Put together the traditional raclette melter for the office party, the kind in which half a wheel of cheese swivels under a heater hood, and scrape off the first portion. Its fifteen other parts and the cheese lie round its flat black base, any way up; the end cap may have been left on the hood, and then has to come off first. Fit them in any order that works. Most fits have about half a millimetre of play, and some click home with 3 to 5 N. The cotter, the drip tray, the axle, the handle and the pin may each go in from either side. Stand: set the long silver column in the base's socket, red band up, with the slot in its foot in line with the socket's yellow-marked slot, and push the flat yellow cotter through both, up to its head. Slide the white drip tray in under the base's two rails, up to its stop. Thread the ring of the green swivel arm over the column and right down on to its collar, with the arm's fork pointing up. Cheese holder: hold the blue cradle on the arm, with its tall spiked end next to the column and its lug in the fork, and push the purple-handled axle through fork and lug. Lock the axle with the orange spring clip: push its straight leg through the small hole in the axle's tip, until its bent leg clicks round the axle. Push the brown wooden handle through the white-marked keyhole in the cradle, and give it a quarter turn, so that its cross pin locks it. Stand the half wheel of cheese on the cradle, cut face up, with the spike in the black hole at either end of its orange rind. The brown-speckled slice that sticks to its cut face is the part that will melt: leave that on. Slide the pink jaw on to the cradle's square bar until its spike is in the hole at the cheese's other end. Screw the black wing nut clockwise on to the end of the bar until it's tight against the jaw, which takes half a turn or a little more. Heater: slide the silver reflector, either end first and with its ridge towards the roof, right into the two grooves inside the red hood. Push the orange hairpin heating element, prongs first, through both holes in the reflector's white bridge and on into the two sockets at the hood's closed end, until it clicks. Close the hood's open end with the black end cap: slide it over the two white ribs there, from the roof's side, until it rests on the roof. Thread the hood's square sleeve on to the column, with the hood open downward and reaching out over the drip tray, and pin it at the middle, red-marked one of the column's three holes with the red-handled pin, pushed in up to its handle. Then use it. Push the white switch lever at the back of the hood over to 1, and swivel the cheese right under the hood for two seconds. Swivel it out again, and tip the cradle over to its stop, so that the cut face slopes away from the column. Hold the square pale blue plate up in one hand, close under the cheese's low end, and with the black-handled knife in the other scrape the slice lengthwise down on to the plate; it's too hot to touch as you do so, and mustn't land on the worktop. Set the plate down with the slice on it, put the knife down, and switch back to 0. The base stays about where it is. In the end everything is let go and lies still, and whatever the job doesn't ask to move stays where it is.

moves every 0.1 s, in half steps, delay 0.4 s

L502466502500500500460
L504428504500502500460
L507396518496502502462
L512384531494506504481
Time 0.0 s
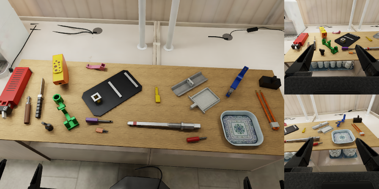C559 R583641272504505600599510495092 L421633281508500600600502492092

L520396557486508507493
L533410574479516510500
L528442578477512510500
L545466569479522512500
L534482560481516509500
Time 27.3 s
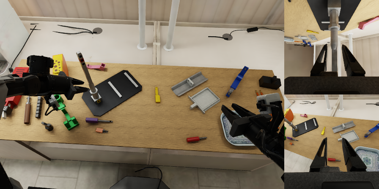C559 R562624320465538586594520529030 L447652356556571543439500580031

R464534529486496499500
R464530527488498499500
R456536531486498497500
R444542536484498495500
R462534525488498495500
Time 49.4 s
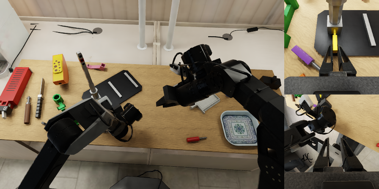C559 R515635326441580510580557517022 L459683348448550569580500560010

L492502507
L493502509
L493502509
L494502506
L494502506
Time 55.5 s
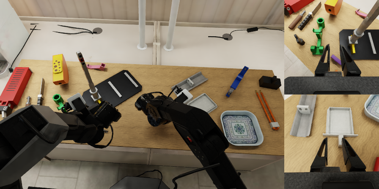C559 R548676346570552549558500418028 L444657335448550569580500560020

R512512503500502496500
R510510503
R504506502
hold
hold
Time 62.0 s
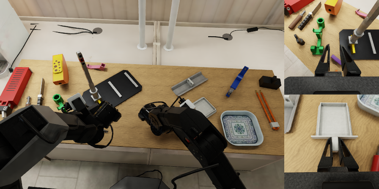C559 R553682340573550546555498416012 L444657335448550569580500560020

R448468470499464518490
R450488473497464516490
R456504477497464514490
R457512483495464512490
R459516487495464510490
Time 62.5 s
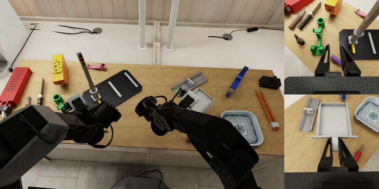C559 R544662336557557558569504428012 L444657335448550569580500560020

R459516491497462510490
R464516495499462508490
R468516498501464508490
R468518500500464506490
R470518502502462504490
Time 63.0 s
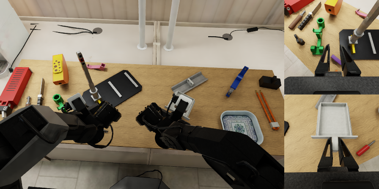C559 R531665332526566570590511457012 L444657335448550569580500560020

R472516504504462502490
R474518506504464502490
R474518508506464502490
R477518512508464499490
R481520511510466497490
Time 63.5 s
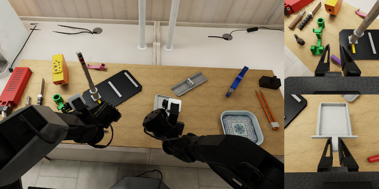C559 R522669331499567574598514488012 L444657335448550569580500560020

R481518513512466497490
R481518515512466497490
R483518517514466497490
R487522519516468497490
R487524521516470497490
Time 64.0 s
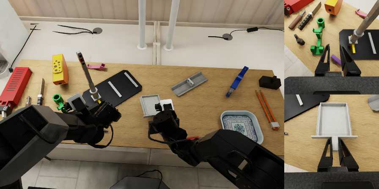C559 R514672334471561574595512527012 L444657335448550569580500560020

R488526527514476497490
R488520529512484497490
R488514525510490499490
R488508523506494502490
R489506519
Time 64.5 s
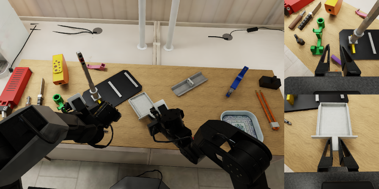C559 R509678338452553570584503555012 L444657335448550569580500560020

R491504519
R491504515502498500490
R493506513
R493508513
R493508513
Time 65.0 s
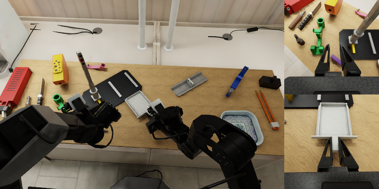C559 R507681342449551569581501559012 L444657335448550569580500560020

R497504508
R500500506
hold
hold
hold
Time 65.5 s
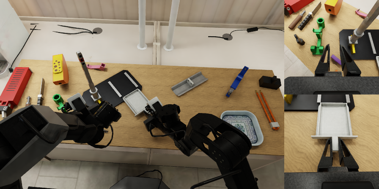C559 R505682345448550569580501560012 L444657335448550569580500560020

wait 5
R496500498500498498490
R492500499498498496490
R490500503
R492502505
R496504502
hold
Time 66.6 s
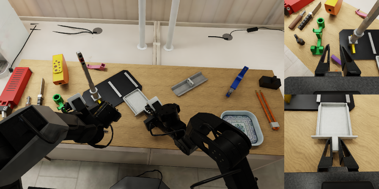C559 R505682345448551569580500560012 L444657335448550569580500560020

hold
hold
hold
hold
hold
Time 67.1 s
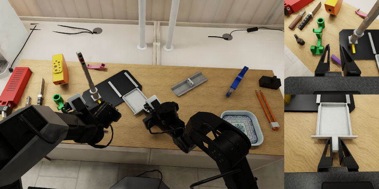C559 R504682346448551569580500560012 L444657335448550569580500560020

hold
R500500500
R500500502
hold
R502500502
R502500502
hold
R500500502
hold
R498500504
R496500506
R494500504
R490500503
R492500505
R492500507
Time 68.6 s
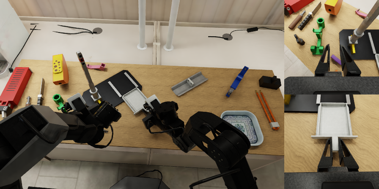C559 R503682347448551569580500560012 L444657335448550569580500560020

R494500506
R494500506
R493500509
R491500511
R491500511
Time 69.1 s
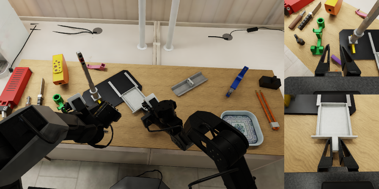C559 R502682348448551569580500560012 L444657335448550569580500560020

R491500509
R489500511
R491500509
R491500509
R489500511
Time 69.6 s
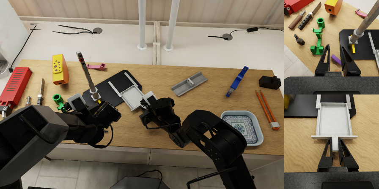C559 R501682351448551569580499560012 L444657335448550569580500560020

R489502511
R489502511
R489500511502500502490
R491500509
R491500509
